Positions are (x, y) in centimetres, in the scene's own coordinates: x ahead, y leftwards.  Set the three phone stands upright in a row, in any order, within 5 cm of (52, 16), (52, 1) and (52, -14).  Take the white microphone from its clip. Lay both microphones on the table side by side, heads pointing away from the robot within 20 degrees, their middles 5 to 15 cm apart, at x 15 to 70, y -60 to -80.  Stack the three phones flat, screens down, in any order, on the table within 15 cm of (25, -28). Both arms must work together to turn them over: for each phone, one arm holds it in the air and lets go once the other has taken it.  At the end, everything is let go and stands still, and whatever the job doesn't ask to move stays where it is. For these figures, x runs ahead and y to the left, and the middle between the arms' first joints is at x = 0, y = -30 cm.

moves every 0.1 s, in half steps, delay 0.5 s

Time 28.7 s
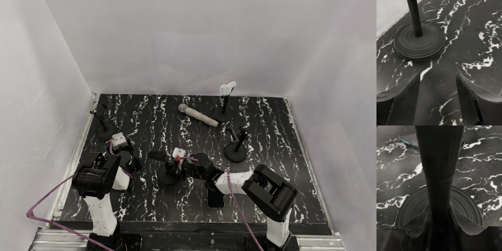C553 R479714349407526527529505596018 L420716385455506589589502545045

R484422599519520520490
R483422602519520520490
R476422616519522520490
R481420598519518522490
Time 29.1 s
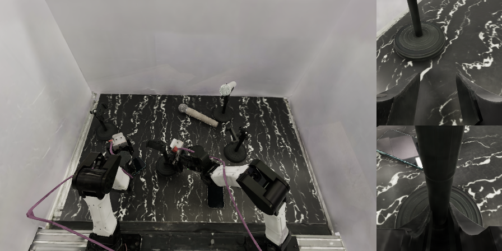C553 R476714362410526535538504592018 L420716385455506589589502545045

R486420600520522519490
R485420603520524519490
R477418618520528519490
R484416599521522521490
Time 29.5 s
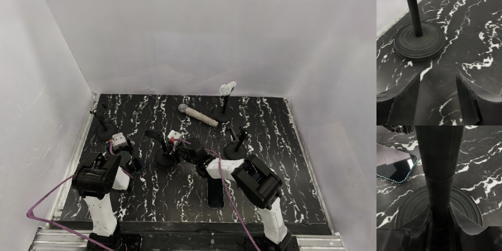C553 R474715373414527543546504589018 L420716385455506589589502545045

R490422603521526521490
R492426606520530519490
R485428621521536521490
R487446611521534521490
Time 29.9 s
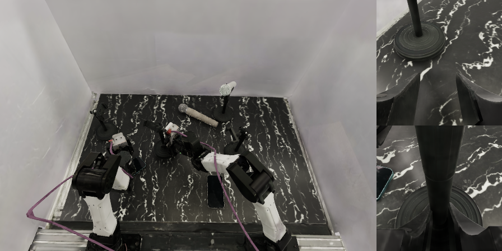C553 R471716384418528550553504584018 L420716385455506589589502545045

R494456592521528521490
R498462574521522521490
R498456565521518521490
R502448555520514519490
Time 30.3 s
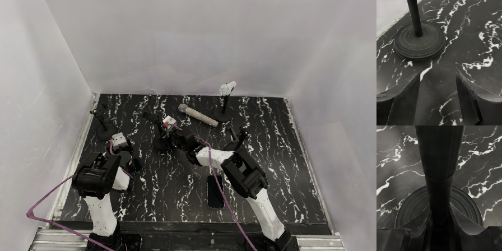C553 R469718396424528559562503578018 L420716385455506589589502545045

R504458545519512517490
R507464537519510515490
R508470534516508514490
R507474532515508513490
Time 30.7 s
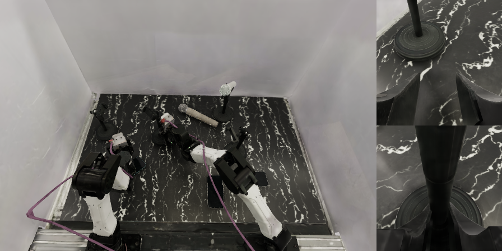C553 R467723405431527567570502571018 L420716385455506589589502545045

R508480530512506512490
R510486529512506510490
R509490527512506510490
R510492526511506508490
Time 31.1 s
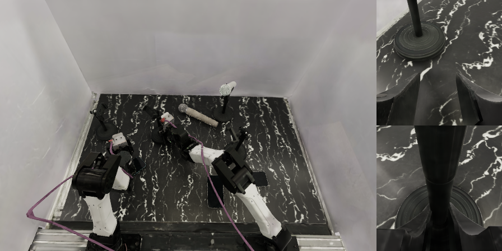C553 R466723407433523570572502569018 L420716385455506589589502545045

R510490524508506507490
R511490523507506505490
R513490523507506505490
R512490521507506505490
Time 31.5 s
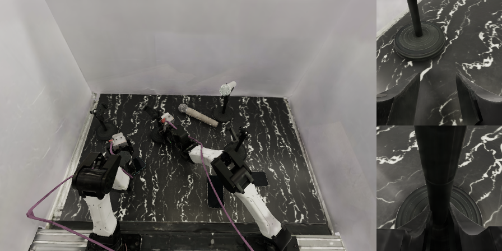C553 R466724408432520571573502569018 L420716385455506589589502545045

R512490521505506506490
R512490521505506506490
R511490519504504505490
R510490515504504505490
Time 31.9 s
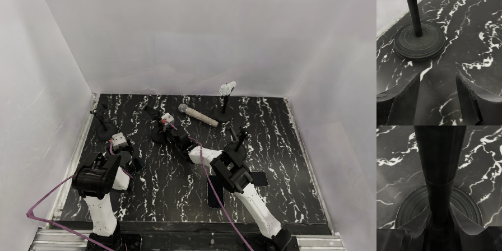C553 R465724409432519571573502568018 L420716385455506589589502545045

R507490510
R503490505
R498492501
R496492497
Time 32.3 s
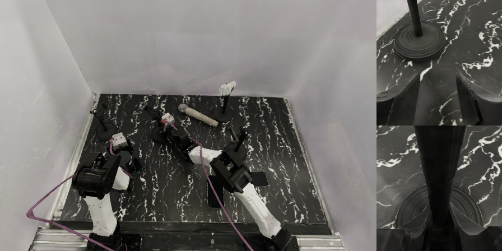C553 R466724410433517572573502568018 L420716385455506589589502545045

R496492497
R496492497
R496492497
R496492497
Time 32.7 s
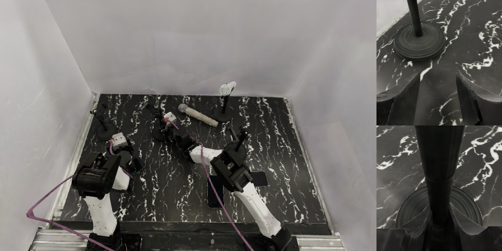C553 R467724412434516574575502566018 L420716385455506589589502545045

R496492497
R496494497
R496494497
R496492497
R496492497501498502529
R496494497501498502529
R496494497500498500527
R500508496
R502516495495498494500
R502516495495498494500
R499516494495498494500
R510514484495498494500
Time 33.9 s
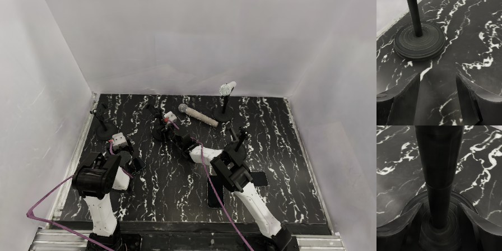C553 R467721412434512574575502566045 L420716385455506589589502545045

R520510472496500495500
R539502452 L514498497500502500500
R553482439 L531496496
R542474453 L529496495
R542460459507498501500 L550494493500504500500
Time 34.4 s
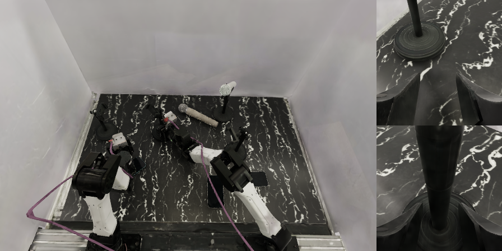C553 R467722412434513574575502566046 L420716385455506589589502545045

R547448464511496499500 L562492490498506501500
R560438455513496498500 L578490487498506501500
R547432473515496499500 L559490489
R542414491521494498500 L558486487500500500500
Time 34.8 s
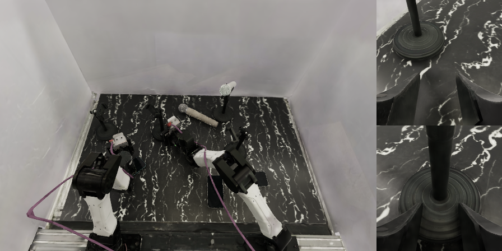C553 R473725405435518573575502566046 L421716385455506589589502545045

R540410500525490492500 L559482489503500501500
R550414498523488484500 L576480487503502501500
R541428498520490486500 L566480490
R541430498518488482500 L564484489500500500500
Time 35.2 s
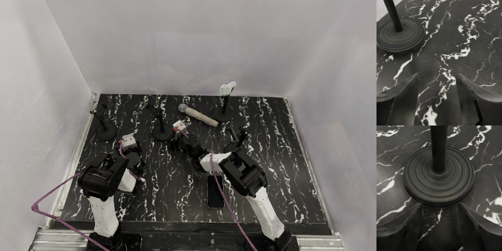C553 R481723397435522573575500566046 L432716385461507592592503539045

R541442493517486476500 L561486488500498500500
R547448492515484471500 L575488486500500500500
R542458495512488474500 L565490486
R542454495513488476500 L564494485498502501500
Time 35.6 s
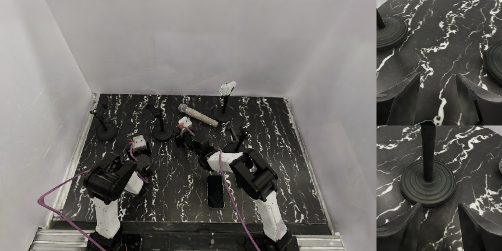C553 R488709398434516573573492568046 L444715384465506593594503535045

R541454493514486473500 L562500485495500503500
R546448493516484472500 L577504485495502503500
R540454496513486476500 L566506486495502503500
R541444498515486480522 L564514485494502505500
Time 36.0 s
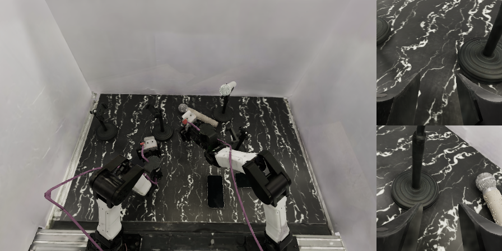C553 R494697399432514572570481569046 L456713383468504595595503532045

R539440499516484479522 L559518485492502506500
R545430500517482476516 L574516484492504506500
R536434500517484481500 L565514484494504505500
R540428500518482482500 L565516484495504507500
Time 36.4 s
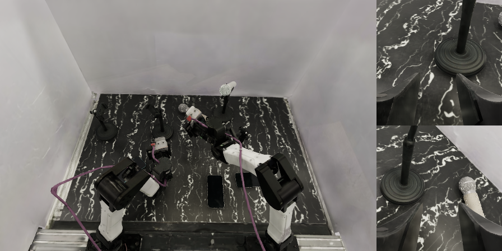C553 R500689399430516570564470570046 L468710382472503596596501528045

R541434498518478482500 L564518485493502508500
R548436499519476480500 L577518485493502508500
R541446498516480483500 L565514484493504508500
R542442495517476485500 L564516485495504507500
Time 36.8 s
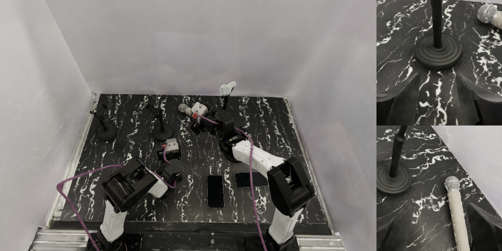C553 R507681400429518568558460571068 L480710380476503597597501524045

R543444492517472485500 L561522484493502508500
R553440494516470483500 L577522485493504508500
R547448495515474486500 L565518484493504508500
R547452491514472489500 L565518482494504510500
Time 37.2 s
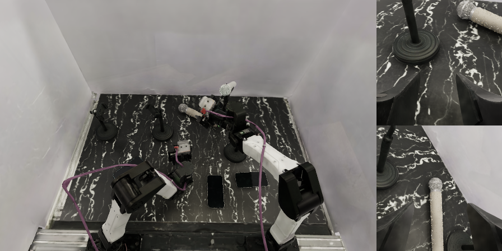C553 R515671402426518565550450571068 L492711379480503598598501520045

R546458489514466489500 L563520483494504510500
R556458493514462489500 L577522485495504509500
R548466494514468491500 L565522482494504510500
R547482501512468492500 L566522481494506510500
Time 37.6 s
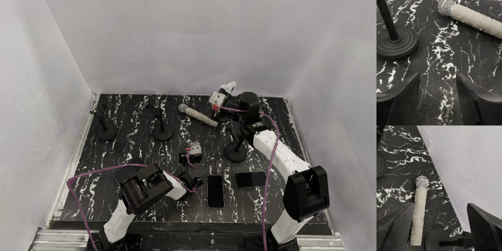C553 R524662404422517560541442570068 L504711378483503599599501517045

R543508510506466490500 L565522482495504512500
R555512522508466489500 L577522485495506509500
R549518523505472491500 L563524483494504510500
R547530528505476491500 L564526480495506512500
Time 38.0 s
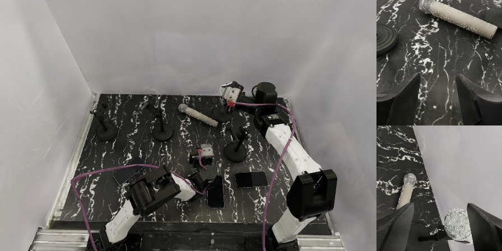C553 R534652405417515553531433568068 L516712376487503599599501513045

R541534534505476493500 L565524484495506512500
R547534546510476493500 L579524484495506509500
R543538539505482493500 L563526483495506512500
R536544533502486495500 L564526480495506512500
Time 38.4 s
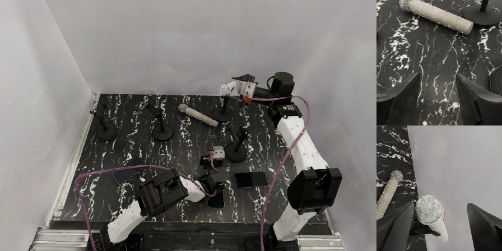C553 R544645408412513546522426563068 L528713375491503600600501509045

R521544525501486497500 L562526481495506512500
R514538524501488497500 L566524486496504511500
R515540526499490498500 L558526483495504512500
R515540522496492500500 L539526483495504513500
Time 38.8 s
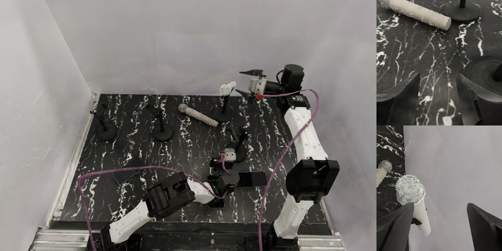C553 R552644415410513541514419557068 L540714373495503600600501505045

R510538511492492502500 L529524486495502513500
R504536503490492503500 L523520489496502511500
R500534500490492503500 L524518490496502511500
R498532501490494503500 L521518488496502511500
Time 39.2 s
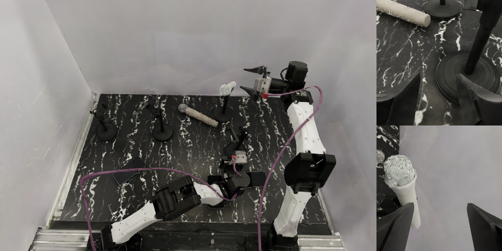C553 R556645420409514539510416553068 L551715372499503600600501501045

R499532503490494503500 L521518488496502511500
R499532503490494503500 L519518489496502511500
R499530503490496503500 L519518489496502511500
R501524502492496502500 L516518488496502511500
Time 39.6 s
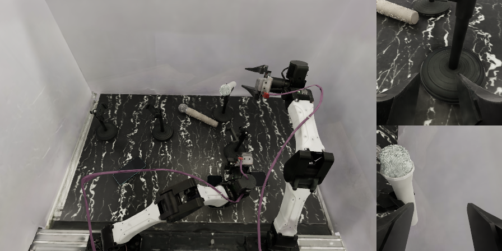C553 R558646421409514538509415552068 L557717371501503600600502499045

R502510499 L510516488496502511500
L505516488496500511500
L502514490496500511500
R499496498 L503514492497500508500
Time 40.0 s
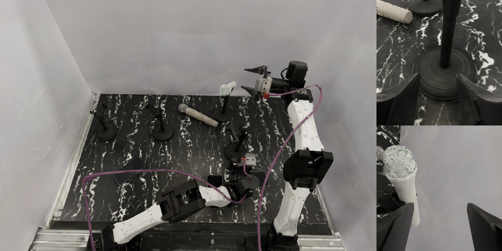C553 R558648422408514537508416553068 L560717371502504600600502498045

R500496500 L500514491497500508500
R500496500 L500514491497500508500
R500496500 L500512491497500508500
R500496500 L499508494498500505500
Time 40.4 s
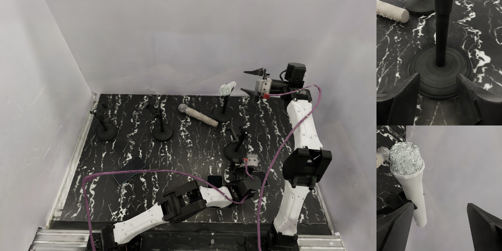C553 R558650422407515535508418556068 L562718370503504600600503497045

R500496500 L499504498
hold
L497498504
L497498504
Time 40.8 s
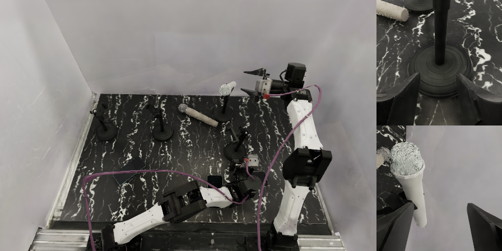C553 R558650422407515535508418556068 L562719370503505600600505497045

hold
hold
hold
hold
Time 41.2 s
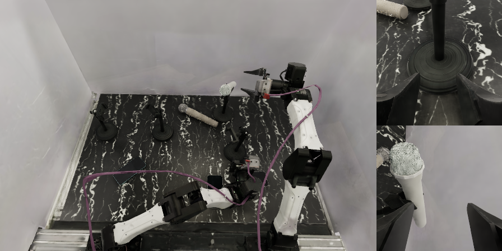C553 R558650422407515535508417556068 L562720369503505600600507496045

L500502513
L502504521
L504510540
L504516554
L499518563
L498518561
L500512542
L506508530498506505500
L509506522498506505500
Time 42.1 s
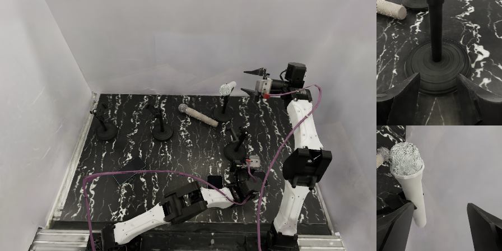C553 R558650422407515535508417556068 L563720369503505600600506497045

L510506524500506504500
L502508528498506505500
L499510530499504507500
L497510530499504507500
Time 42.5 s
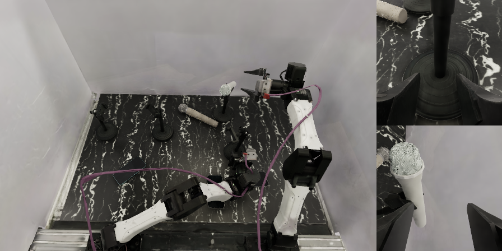C553 R558650422407515535508417556068 L562722378500505600600504500045

L502506528498504505500
L502506519498506505500
L503504514498506505500
L503504510500506504500
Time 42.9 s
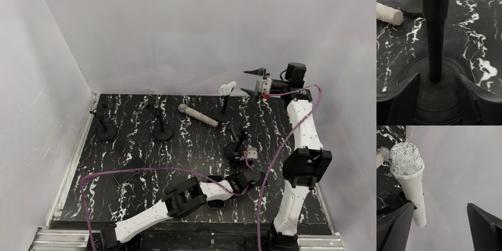C553 R558650422407515535508417556068 L563723380501505600600504499045

L502504508500504504500
L500504509
L500502509
L500502509
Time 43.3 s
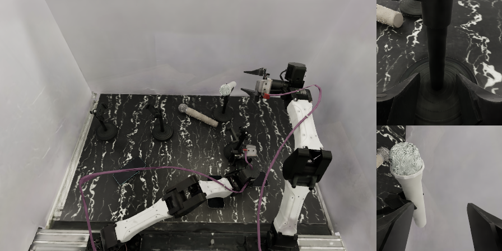C553 R558650422407515535508417556068 L563723383501505600600505499045

L500500509
L500498504
hold
L504498498
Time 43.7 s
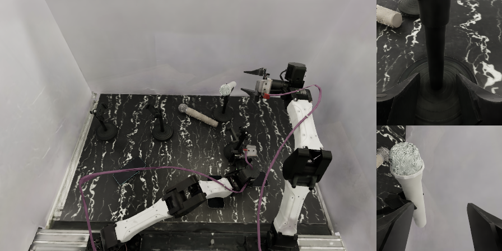C553 R558650422407515535508417556068 L563724383502505600600505498045

L503498496
L503496496
hold
hold
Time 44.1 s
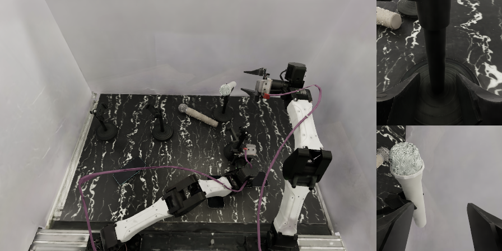C553 R558650422407515535508417556068 L563724385502505600600507497045

hold
L501498497499500498460
L501498497499500498460
L501498497499500498467
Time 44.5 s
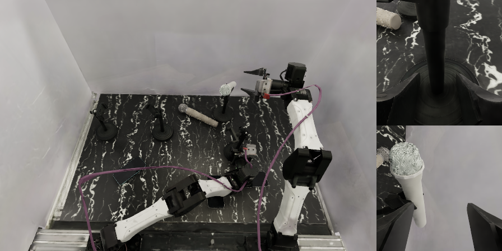C553 R558650422407515535508417556068 L563724385503505600600507497045

L502498499500500500486
L502498499500500500486
L500498500500500500486
L500484500
L500470500
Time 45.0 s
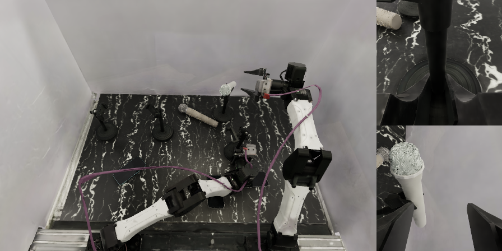C553 R558650422407515535508417556068 L563724385502505600600507497015

L496428500
L491390500
L461370501
L433352504
L441356507507498488490
L464360517512496479490
L459374525514494473490
L437396517513496476490
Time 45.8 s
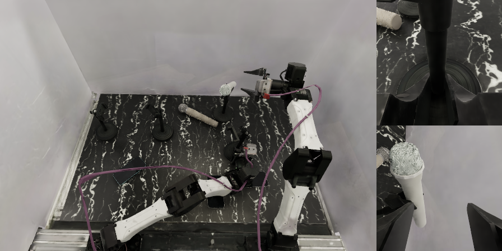C553 R558650422407515535508417556068 L563723384503508600599511496015

L413402513512496479490
L431388518516494472490
L434372525521494465490
L434364525524494462490
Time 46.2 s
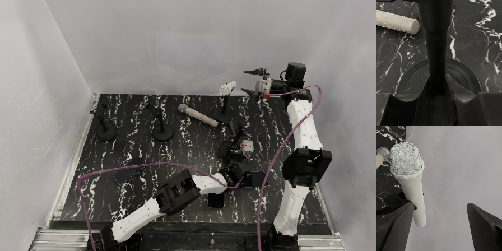C553 R558650422407515535508417556068 L555717384503511599598517495015

L420374519521496465490
L437380517520496468490
L434382521523496469490
L432384520523496469490
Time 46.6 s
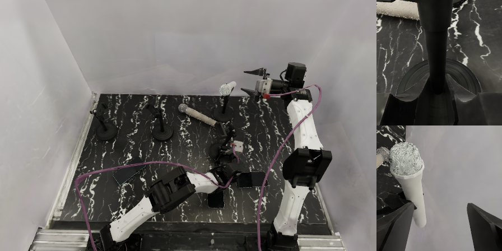C553 R558650422407515535508417556068 L543721383502516599597523494015

L418392515522498472490
L436392515522496472490
L434388519524496471490
L433388517524496471490
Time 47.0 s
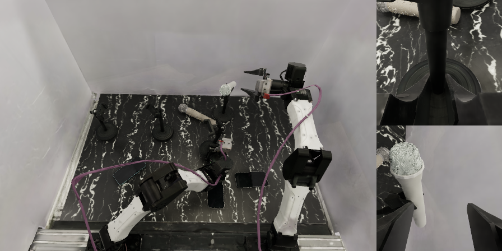C553 R558650422407515535508417556068 L531718385502516599598520495015

L418394511523498473490
L435394514524496475490
L435392516525496474490
L434394514527498473490
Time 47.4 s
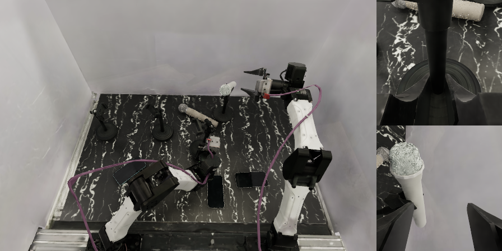C553 R558650422407515535508417556068 L519717385501516599598519496015

L419400508526500476490
L434400510526498476490
L433396513528496475490
L435396509528498475490
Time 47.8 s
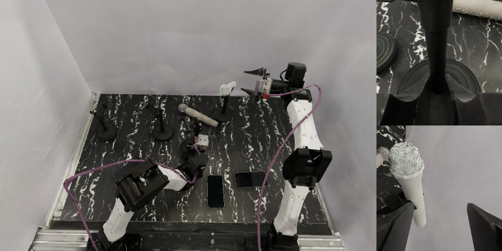C553 R558650422407515535508417556068 L508715385500517599598517497015

L423398502529500477490
L434400506530498479490
L433400508530498479490
L435400507532500478490
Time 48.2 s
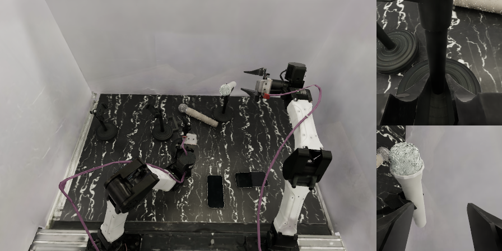C553 R558650422407515535508417556068 L496714385499518598599517498015

L423402502530502479490
L436402505531500481490
L434402514533500482490
L437406522534502483490
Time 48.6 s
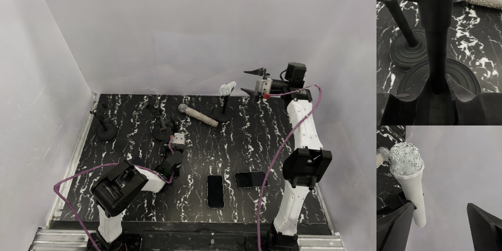C553 R558650422407515535508417556068 L484713384498518598599515500015

L425412523532504484490
L436412520531500485490
L442410531533502486490
L449410541536506487490
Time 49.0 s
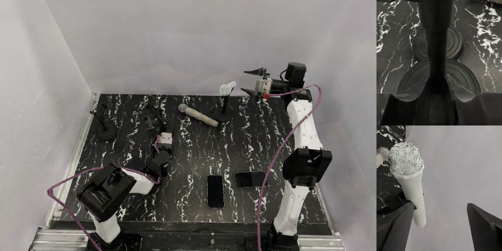C553 R558650422407515535508417556068 L472711383497518598599513501015

L440418549535508490490
L448418543534504492490
L450426553535504494490
L463434565533506495490
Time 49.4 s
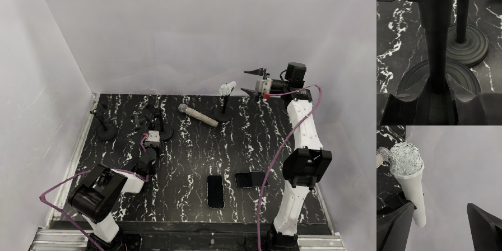C553 R558650422407515535508417556068 L460712385495519598599511503015

L459436580534508497490
L465422575536506496490
L462410581539504499490
L463410585542506500490
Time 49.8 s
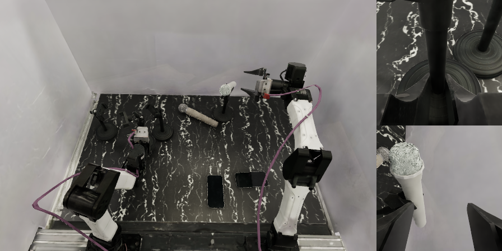C553 R558650422407515535508417556068 L449711389494519598600508504015

L458420596540508500490
L463422580538506501490
L468436567538504501490
L480442559539504503490
